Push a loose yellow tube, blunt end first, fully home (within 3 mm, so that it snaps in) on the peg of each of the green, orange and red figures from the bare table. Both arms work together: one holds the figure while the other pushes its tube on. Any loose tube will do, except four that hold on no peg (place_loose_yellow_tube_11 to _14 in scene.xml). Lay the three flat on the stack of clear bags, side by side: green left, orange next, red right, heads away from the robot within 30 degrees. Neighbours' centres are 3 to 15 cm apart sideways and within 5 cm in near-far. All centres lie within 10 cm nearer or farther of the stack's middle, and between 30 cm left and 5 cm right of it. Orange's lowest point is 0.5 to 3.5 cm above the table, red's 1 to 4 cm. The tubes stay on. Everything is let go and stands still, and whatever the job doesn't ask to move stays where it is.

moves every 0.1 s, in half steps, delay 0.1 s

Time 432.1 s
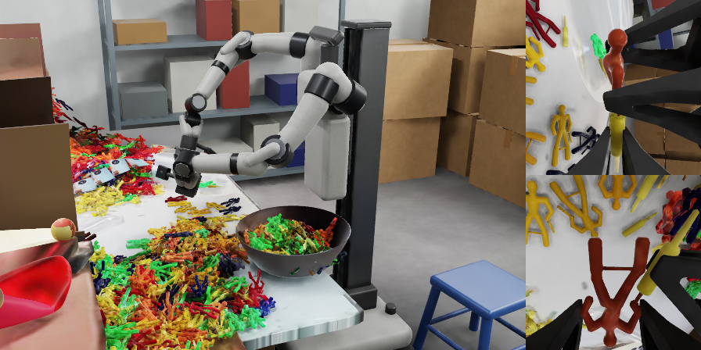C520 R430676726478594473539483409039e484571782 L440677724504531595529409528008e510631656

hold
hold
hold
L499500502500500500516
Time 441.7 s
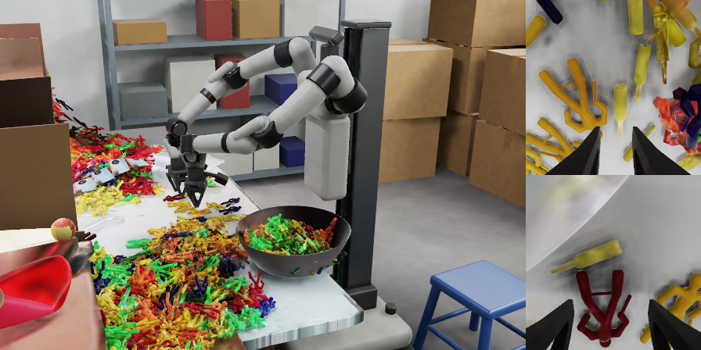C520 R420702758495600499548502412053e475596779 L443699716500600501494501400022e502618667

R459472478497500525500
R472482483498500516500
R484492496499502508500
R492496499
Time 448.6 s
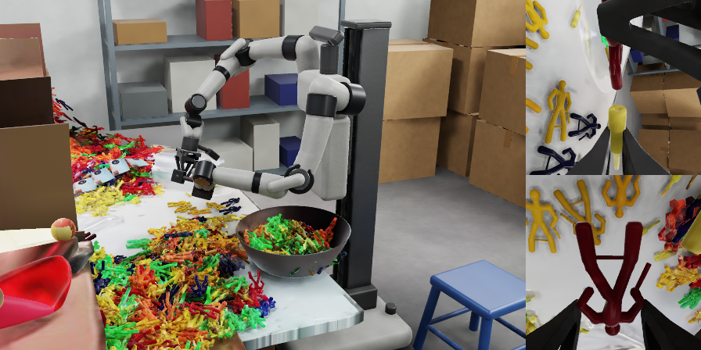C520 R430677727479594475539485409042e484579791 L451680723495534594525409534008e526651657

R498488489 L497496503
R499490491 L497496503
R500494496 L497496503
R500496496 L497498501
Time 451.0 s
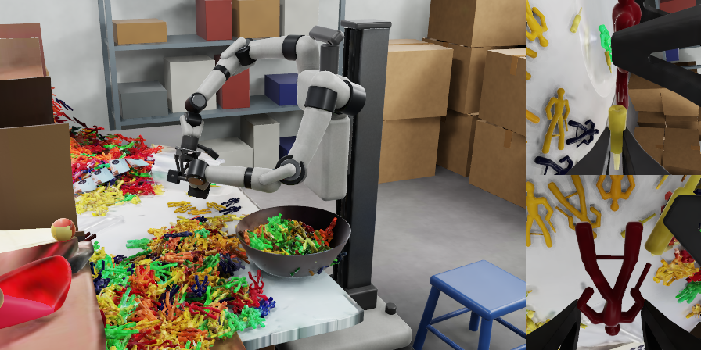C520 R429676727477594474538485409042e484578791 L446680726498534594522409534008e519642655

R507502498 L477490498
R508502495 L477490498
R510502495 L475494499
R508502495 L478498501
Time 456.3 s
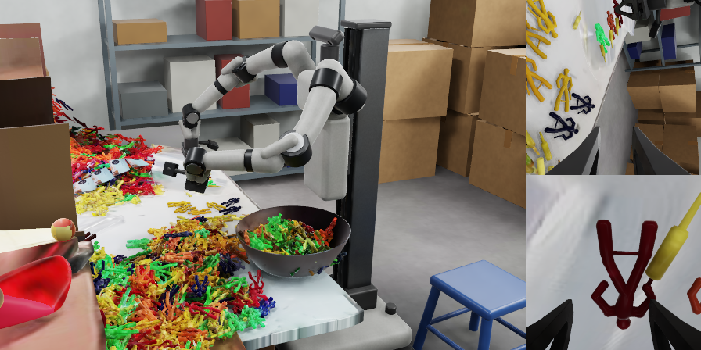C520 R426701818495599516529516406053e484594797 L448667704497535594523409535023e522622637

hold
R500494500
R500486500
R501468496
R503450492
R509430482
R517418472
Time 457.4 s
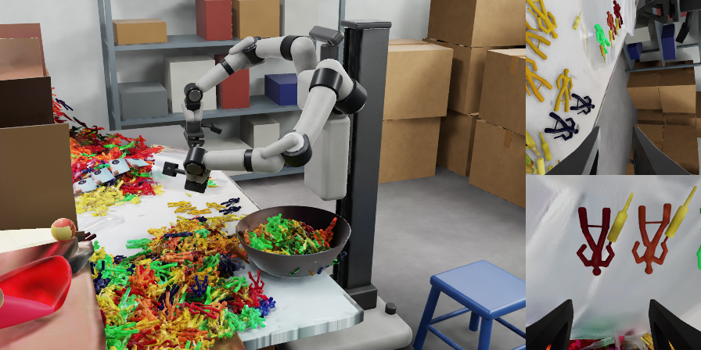C520 R432675805494599515529516406054e494576803 L448667704497535594523409535023e522622637

R522452470
R516470480
R509486493
R510496497
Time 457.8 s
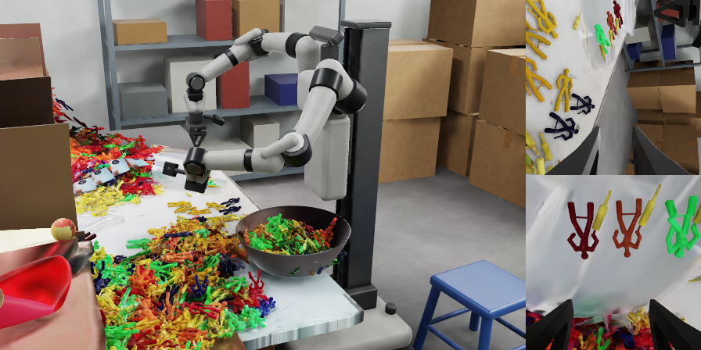C520 R434670801494599515529517406054e498571804 L448667704497535594523409535023e522622637

R506498500
R506498500
R506500500
R506500500
R504500500
R504500500
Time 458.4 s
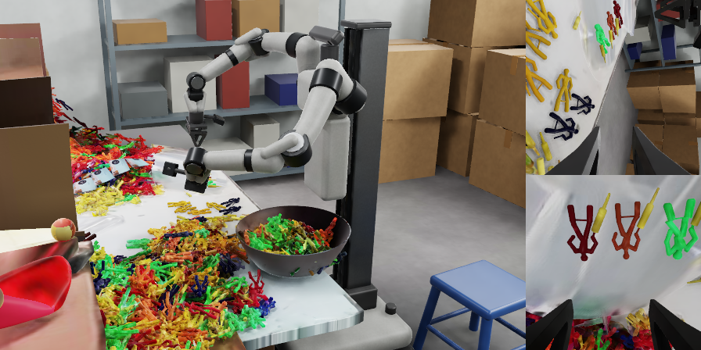C520 R434670801494599515529516406054e498571804 L448667704497535594523409535023e522622637

hold
hold
hold
hold
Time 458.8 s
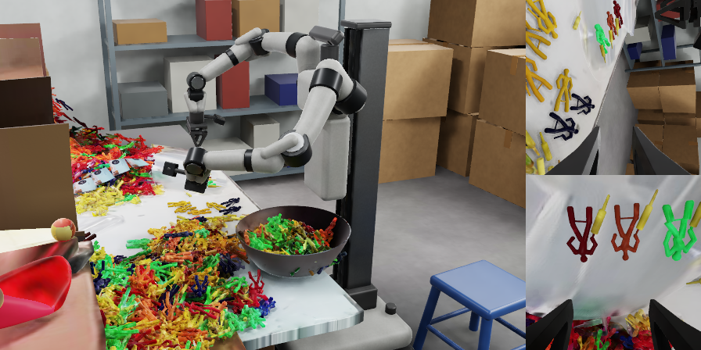C520 R434670801494599515529516406054e498571804 L448667704497535594523409535023e522622637

hold
hold
hold
hold
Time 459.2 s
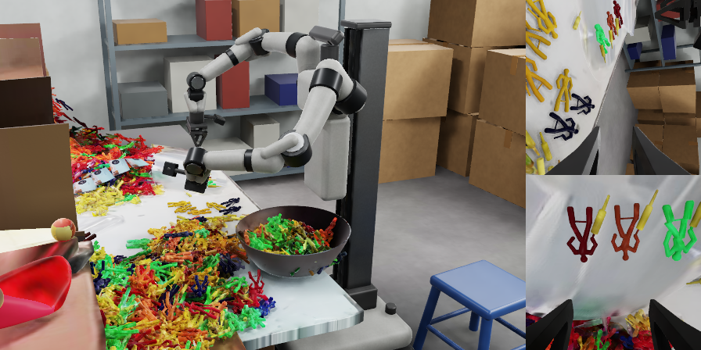C520 R434670801494599515529516406054e498571804 L448667704497535594523409534023e522622637

hold
hold
hold
hold
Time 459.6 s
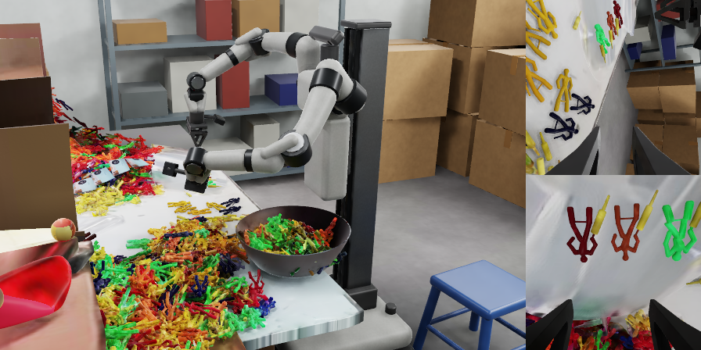C520 R435670801494599515529516406054e498571804 L448667704497535594523409534023e522622637

hold
hold
hold
hold
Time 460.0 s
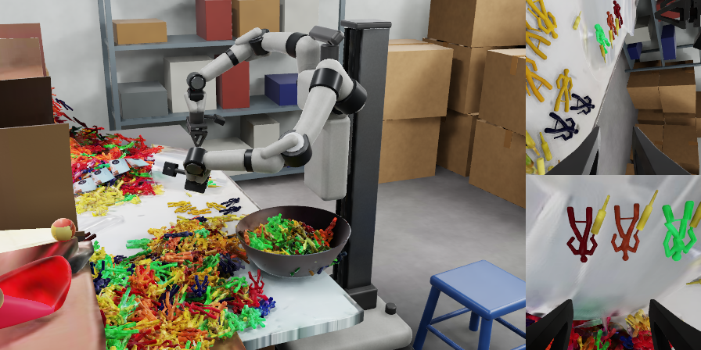C520 R435670801494599515529516406054e498571804 L448667704497535594523409534023e522622637

done
